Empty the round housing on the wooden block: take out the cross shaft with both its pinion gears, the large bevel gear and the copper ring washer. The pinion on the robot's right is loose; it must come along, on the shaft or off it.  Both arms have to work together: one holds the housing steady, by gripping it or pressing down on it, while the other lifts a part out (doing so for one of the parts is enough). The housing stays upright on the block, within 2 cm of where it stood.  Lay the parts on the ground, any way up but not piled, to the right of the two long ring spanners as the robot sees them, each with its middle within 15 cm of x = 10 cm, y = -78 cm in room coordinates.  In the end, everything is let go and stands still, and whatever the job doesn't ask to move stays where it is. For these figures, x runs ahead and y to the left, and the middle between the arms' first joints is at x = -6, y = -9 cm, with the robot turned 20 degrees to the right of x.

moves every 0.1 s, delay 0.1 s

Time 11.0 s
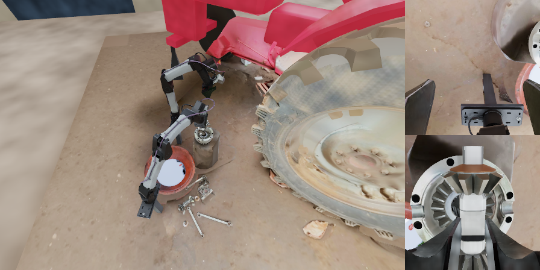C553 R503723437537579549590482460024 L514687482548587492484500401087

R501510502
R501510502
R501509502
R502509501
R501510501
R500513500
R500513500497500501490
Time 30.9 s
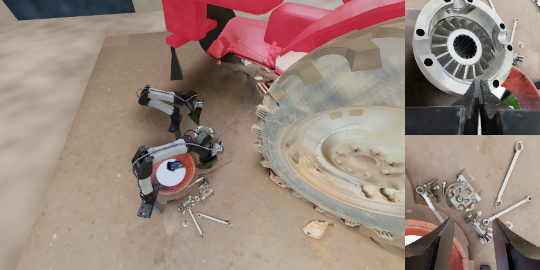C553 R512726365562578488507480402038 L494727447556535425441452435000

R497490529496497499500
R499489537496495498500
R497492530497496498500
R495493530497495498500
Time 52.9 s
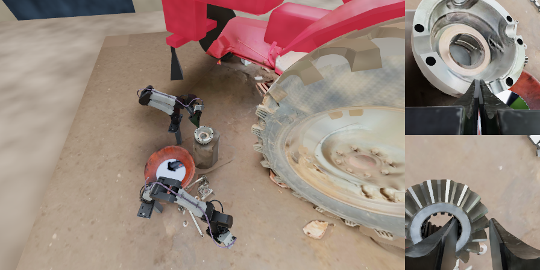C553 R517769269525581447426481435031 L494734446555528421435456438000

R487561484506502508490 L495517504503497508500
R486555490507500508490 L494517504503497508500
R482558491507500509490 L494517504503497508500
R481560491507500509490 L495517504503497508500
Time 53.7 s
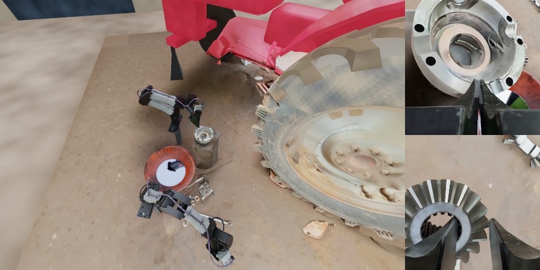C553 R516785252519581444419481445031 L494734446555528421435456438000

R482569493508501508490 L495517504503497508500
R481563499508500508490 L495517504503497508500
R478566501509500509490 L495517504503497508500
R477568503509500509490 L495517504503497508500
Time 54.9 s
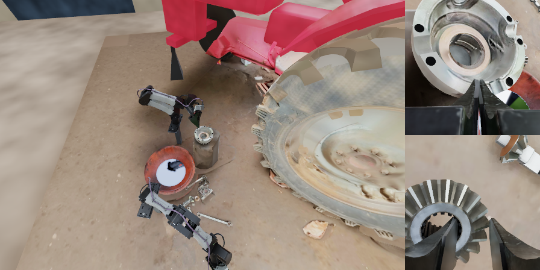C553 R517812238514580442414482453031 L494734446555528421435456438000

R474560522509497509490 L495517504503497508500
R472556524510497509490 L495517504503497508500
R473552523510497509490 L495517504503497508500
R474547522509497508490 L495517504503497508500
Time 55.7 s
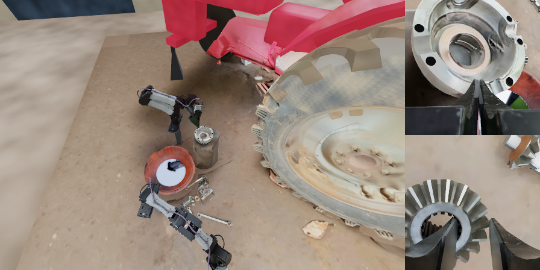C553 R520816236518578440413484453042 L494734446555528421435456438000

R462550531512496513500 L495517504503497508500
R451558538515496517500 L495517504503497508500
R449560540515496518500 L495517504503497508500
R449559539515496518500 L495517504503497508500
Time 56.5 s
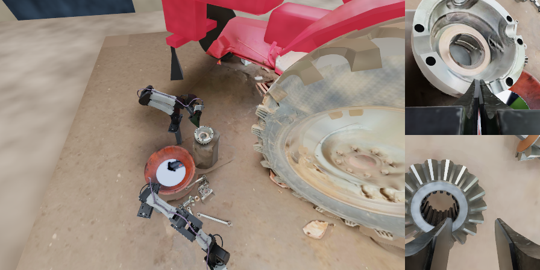C553 R516823239515581444414483451042 L494734446555528421435456438000

R500500500 L495517504503497508500
L495517504503497508500
L494517504503497508500
R500494500 L495517504503497508500
R500488500 L495517504503497508500
R500474500 L495517504503497508500
R500461500 L495517504503497508500
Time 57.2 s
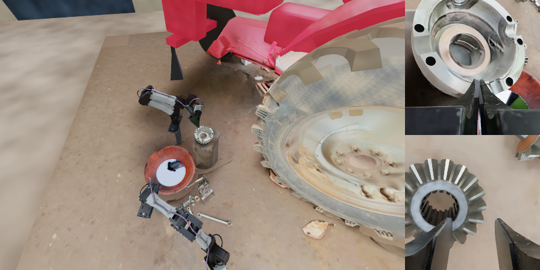C553 R515823240516581444414483451042 L494734446555528421435456438000

R501442500 L495517504503497508500
R506426496 L495517504503497508500
R511436493 L495517504503497508500
R511453493498500497500 L495517504503497508500
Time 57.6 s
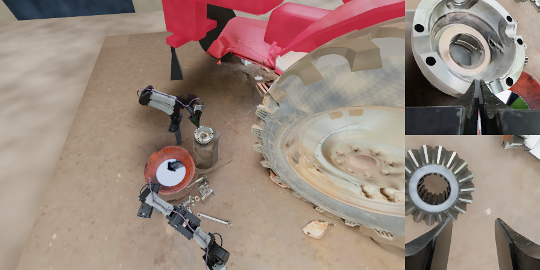C553 R514809240514582445415482451042 L494734446555528421435456438000

R505475497 L495517504503497508500
R499488501 L494517504503497508500
R500488500 L494517504503497508500
R502487499 L495517504503497508500
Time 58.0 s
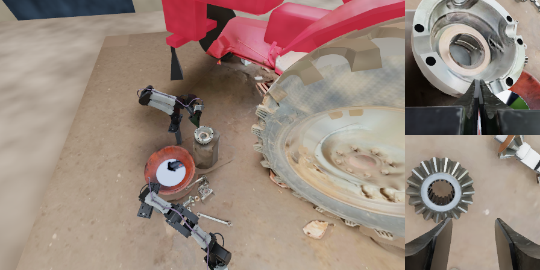C553 R515806240515582445415482451042 L494734446555528421435456438000

R503487498 L495517504503497508500
R504487497 L495517504503497508500
R505488497 L495517504503497508500
R504492497 L495517504503497508500
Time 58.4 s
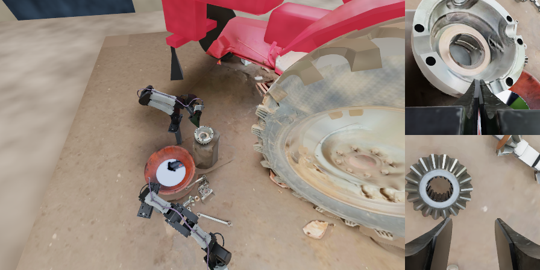C553 R515805240514582445415482451042 L494734446555528421435456438000

R502497499 L495517504503497508500
L495517504503497508500
R500502501 L495517504503497508500
R499502501 L495517504503497508500
R499502500 L495517504503497508500
R499502501 L495517504503497508500
R500502501 L495517504503497508500
R500502500 L495517504503497508500
L495517504503497508500
L495517504503497508500
L495517504503497508500
L495517504503497508500
L494517504503497508500
L495517504503497508500
L495517504503497508500
R501486507500497500472 L495517504503497508500
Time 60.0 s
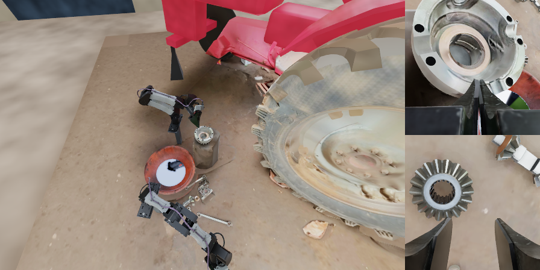C553 R516803239515582444414483451042 L494734446555528421435456438000

R501471515501495500472 L495517504503497508500
R503455530502489499483 L495517504503497508500
R510439538502485497500 L495517504503497508500
R516434548501481496500 L495517504503497508500
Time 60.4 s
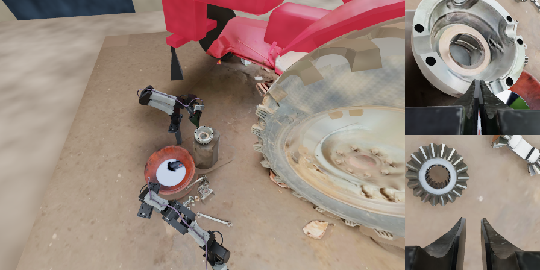C553 R513795245517583447418483446015 L494734446555528421435456438000

R517438555502478496500 L495517504503497508500
R511447559503478498500 L495517504503497508500
R505453560504478500500 L495517504503497508500
R502455560505478500500 L495517504503497508500
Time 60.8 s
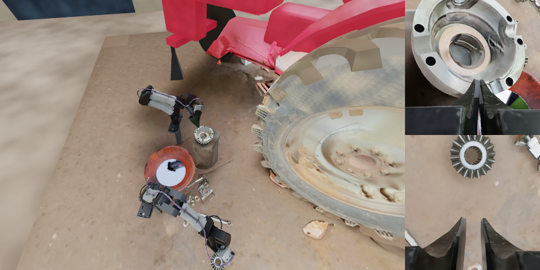C553 R518777259530582452429486431015 L494734446555528421435456438000

R501455562505478500500 L495517504503497508500
R500456563504478500500 L495517504503497508500
R499458565504477501500 L495517504503497508500
R497461567504477501500 L494517504503497508500
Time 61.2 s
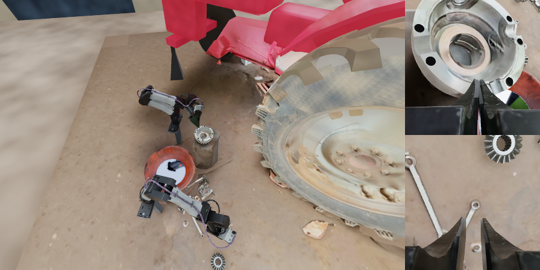C553 R520761280542583464447490416015 L494734446555528421435456438000

R495463568504477502500 L495517504503497508500
R492469561504480502500 L495517504503497508500
R492474554504482502500 L495517504503497508500
R491478548504484502500 L494517504503497508500
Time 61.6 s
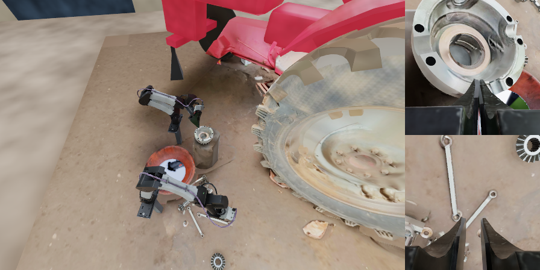C553 R521750296549583474464492407015 L494734446555528421435456438000

R492486534503489502500 L495517504503497508500
R494484534502489501500 L495517504503497508500
R496481537502488500500 L495517504503497508500
R497475544502486499500 L495517504503497508500
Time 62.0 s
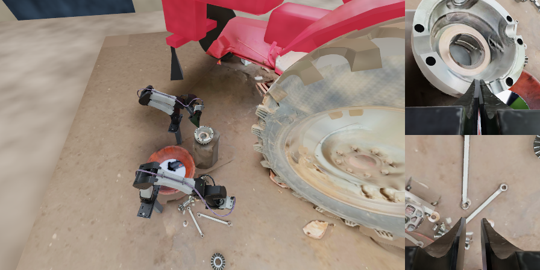C553 R518746307549585482476493403015 L494734446555528421435456438000

R500477536502489498500 L495517504503497508500
R501475536502489497500 L495517504503497508500
R501474537502488497500 L495517504503497508500
R500471544503486497500 L495517504503497508500
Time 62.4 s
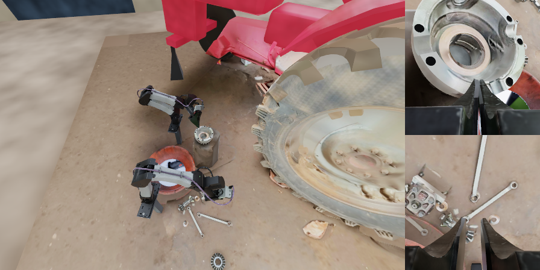C553 R517742319550586489488494401015 L494734446555528421435456438000

R502474537503489497500 L495517504503497508500
R501474537503489497500 L495517504503497508500
R499476538502489497500 L495517504503497508500
R497474545502487498500 L495517504503497508500
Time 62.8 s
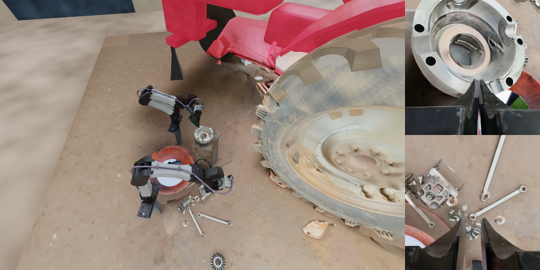C553 R517738328551586495498495400015 L494734446555528421435456438000

R499476538502489497500 L494517504503497508500
R499476537503489497500 L495517504503497508500
R497477538503489497500 L495517504503497508500
R496476545503487498500 L495517504503497508500
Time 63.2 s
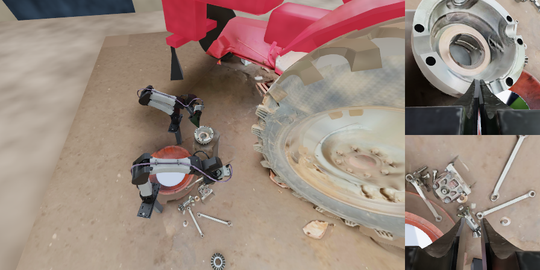C553 R516735340551586502510496401015 L494734446555528421435456438000

R498478539503489497500 L495517504503497508500
R497480539503489498500 L495517504503497508500
R496484539502489499500 L495517504503497508500
R495483545502487499500 L494517504503497508500
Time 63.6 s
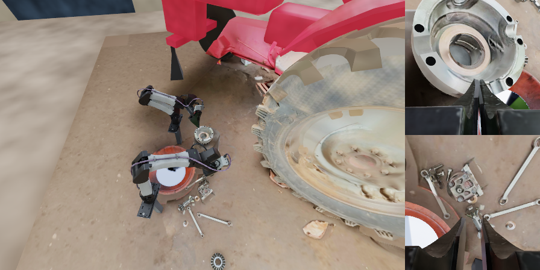C553 R515729352552585509522497402015 L494734446555528421435456438000

R497487539502489499500 L495517504503497508500
R496493538502489500500 L495517504503497508500
R495498539501489502500 L495517504503497508500
R494498547501487502500 L495517504503497508500
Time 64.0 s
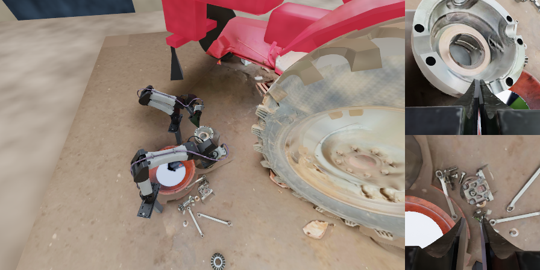C553 R513724363553583516532498405015 L494734446555528421435456438000

R496499540501489502500 L495517504503497508500
R494499540501489502500 L495517504503497508500
R494499540501489502500 L495517504503497508500
R494499547501487502500 L495517504503497508500
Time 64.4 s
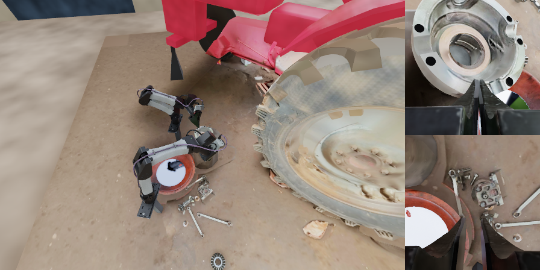C553 R512722375550583522542499409015 L494734446555528421435456438000

R494501540500489502500 L495517504503497508500
R493502540500489502500 L494517504503497508500
R493503541500489502500 L495517504503497508500
R492502548500487502500 L494517504503497508500
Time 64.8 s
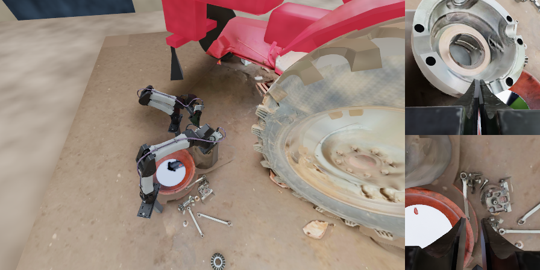C553 R510721386548583527551499414015 L494734446555528421435456438000

R493503540500489502500 L495517504503497508500
R491504539500489502500 L495517504503497508500
R491505540500489502500 L495517504503497508500
R491505548500488502500 L495517504503497508500
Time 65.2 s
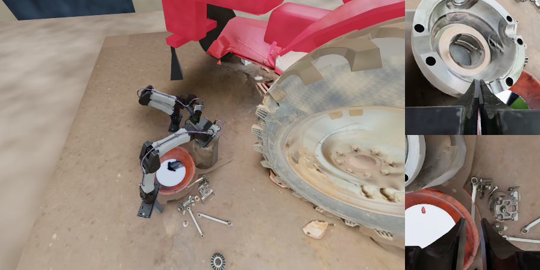C553 R508720398545583533560499420015 L494734446555528421435456438000

R491506540500490502500 L495517504503497508500
R489508540500489503500 L494517504503497508500
R489509539499489503500 L495517504503497508500
R490508547500488502500 L495517504503497508500
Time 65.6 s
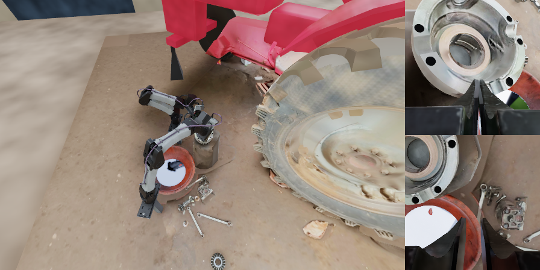C553 R507719410541583537568499426015 L494734446555528421435456438000

R489510539499489502500 L495517504503497508500
R488517538499490503500 L495517504503497508500
R491521537499491503500 L495517504503497508500
R494523539499492502500 L495517504503497508500
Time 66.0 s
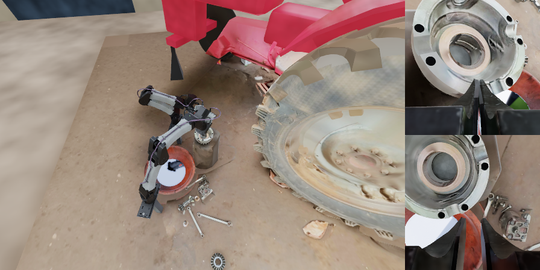C553 R505720420538583541574499432015 L494734446555528421435456438000

R494526536499493502500 L495517504503497508500
R494526529499495503500 L495517504503497508500
R497523523499496503500 L495517504503497508500
R499520520500497502500 L495517504503497508500
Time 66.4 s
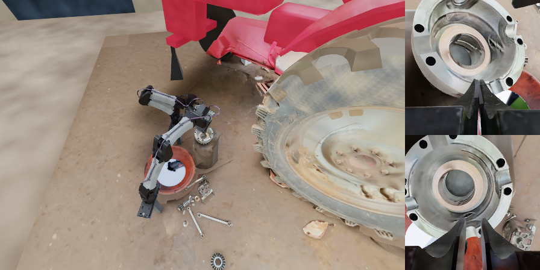C553 R504726429536583542577499436015 L494734446555528421435456438000

R498517517500497502500 L495517504503497508500
R496517515500497502500 L495517504503497508500
R496516516500497502500 L495517504503497508500
R496517516 L495517504503497508500
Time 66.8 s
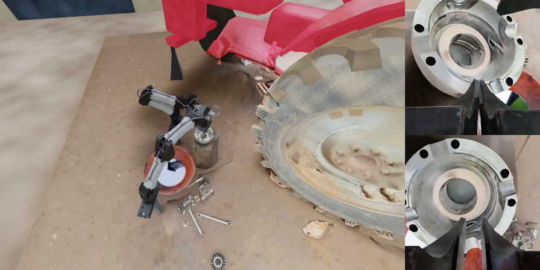C553 R505728432535583542577499437015 L494734446555528421435456438000

R497518516 L494517504503497508500
R496520515 L495517504503497508500
R496518514 L495517504503497508500
R496514512 L495517504503497508500
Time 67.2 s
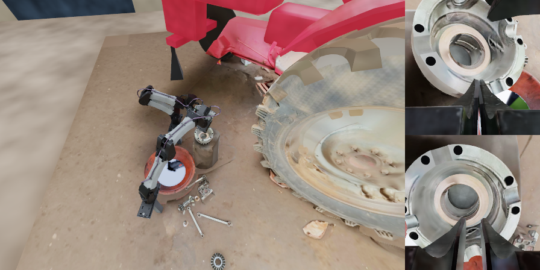C553 R506731433535584542578499437015 L494734446555528421435456438000

R495511512 L495517504503497508500
R495510511 L495517504503497508500
R495510511 L495517504503497508500
R495510510 L495517504503497508500
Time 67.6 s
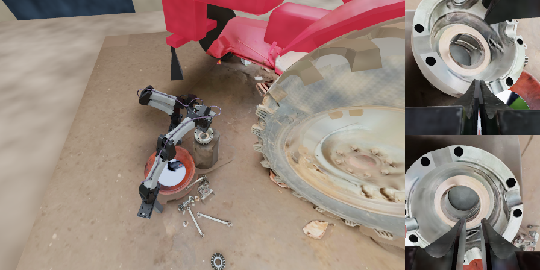C553 R506731434535584542578499437015 L494734446555528421435456438000

R496509509 L495517504503497508500
R497507506 L495517504503497508500
R500503504 L495517504503497508500
R501499501 L495517504503497508500
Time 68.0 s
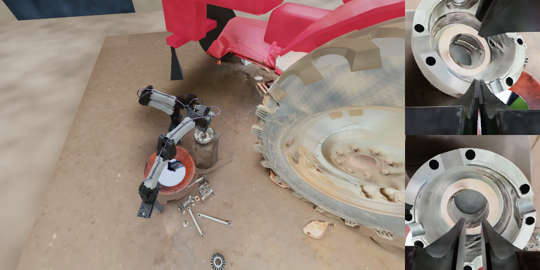C553 R504734436532585542579500439015 L494734446555528421435456438000

R502498501 L495517504503497508500
R502498501 L495517504503497508500
R502498501 L495517504503497508500
R502499501 L495517504503497508500
L495517504503497508500
L495517504503497508500
R502509503 L494517504503497508500
R502518505 L495517504503497508500
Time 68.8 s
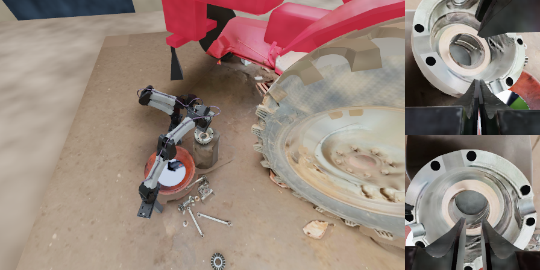C553 R504734436533584543579501439015 L494734446555528421435456438000

R501525504 L495517504503497508500
R499532501 L495517504503497508500
R498530499 L495517504503497508500
R499524501 L495517504503497508500
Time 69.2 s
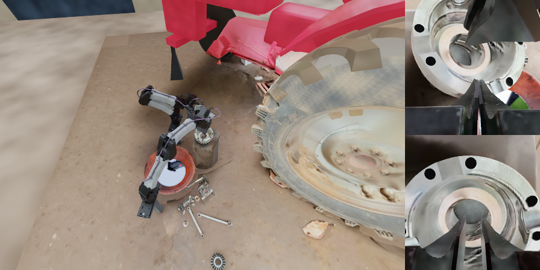C553 R505741437532584543579501439015 L494734446555528421435456438000

R499518501 L495517504503497508500
R499514501 L495517504503497508500
R498511500 L495517504503497508500
R498508500 L495517504503497508500
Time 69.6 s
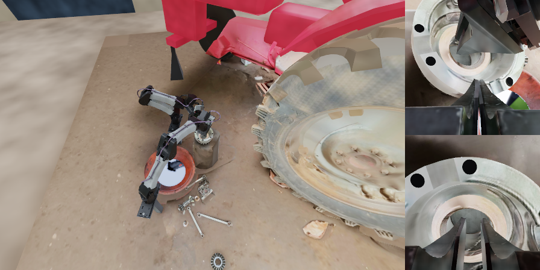C553 R505747438532584543579501439015 L494734446555528421435456438000

R498506500 L495517504503497508500
R497505499 L495517504503497508500
R496504498500500500509 L495517504503497508500
R496504497499500500509 L495517504503497508500
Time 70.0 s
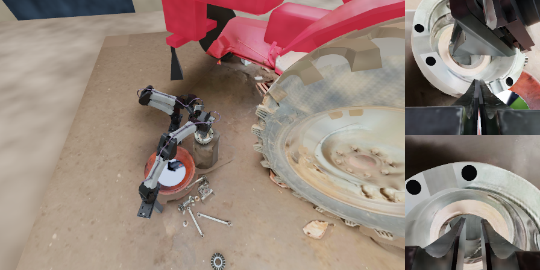C553 R506748438533584544579501439016 L494734446555528421435456438000

R496500497499500500506 L494517504503497508500
R498498497 L495517504503497508500
R499498497 L495517504503497508500
R499498497 L495517504503497508500
R499498497500501499509 L495517504503497508500
R499498497500501499509 L495517504503497508500
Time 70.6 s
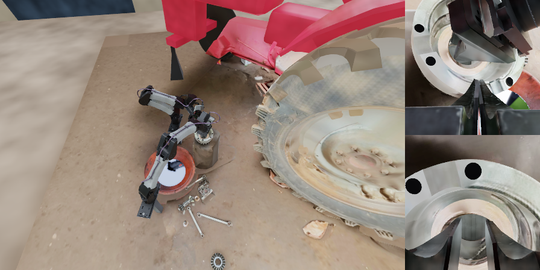C553 R505750438532584543580501439024 L494734446555528421435456438000

R499496498500501499507 L494517504503497508500
R499497498500501500506 L495517504503497508500
R499497498500501500506 L495517504503497508500
R499497498500501500520 L495517504503497508500
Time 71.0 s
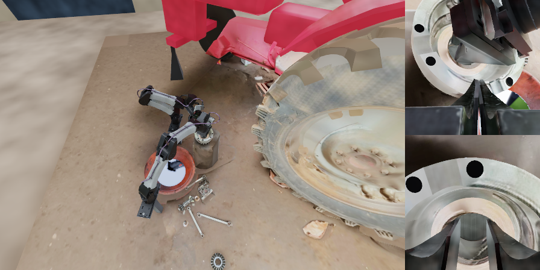C553 R505750438532584544580501439026 L494734446555528421435456438000

R499497498500501500520 L495517504503497508500
R500497498499501500519 L495517504503497508500
R500497499499500500519 L495517504503497508500
R500497499499500500519 L495517504503497508500
